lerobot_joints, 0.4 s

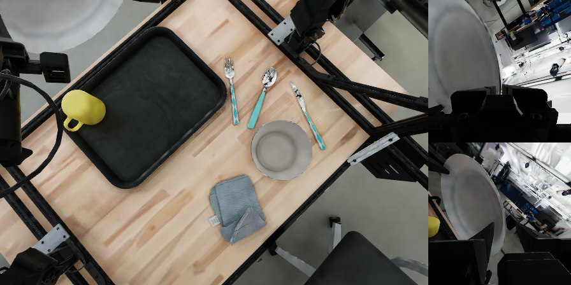R joints -22 77 75 -10 40 -32, 257 -134 414, 88 45 -16, 45 -65 62, 37. L joints 21 86 75 3 -38 25, 262 76 395, 85 -51 -10, 49 72 48, 6. Camera -116 -11 701, 10 -7 -99, -68 -73 -1
{"right_j1.pos": -21.6, "right_j2.pos": 76.9, "right_j3.pos": 74.9, "right_j4.pos": -10.2, "right_j5.pos": 40.0, "right_j6.pos": -31.6, "right_grip.pos": 46, "left_j1.pos": 21.0, "left_j2.pos": 86.2, "left_j3.pos": 75.0, "left_j4.pos": 3.1, "left_j5.pos": -38.2, "left_j6.pos": 25.2, "left_grip.pos": 7}

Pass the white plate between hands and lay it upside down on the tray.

{"right_j1.pos": -22.5, "right_j2.pos": 77.7, "right_j3.pos": 75.4, "right_j4.pos": -9.5, "right_j5.pos": 38.9, "right_j6.pos": -32.0, "right_grip.pos": 45, "left_j1.pos": 21.0, "left_j2.pos": 86.2, "left_j3.pos": 75.0, "left_j4.pos": 3.1, "left_j5.pos": -38.2, "left_j6.pos": 25.2, "left_grip.pos": 0}
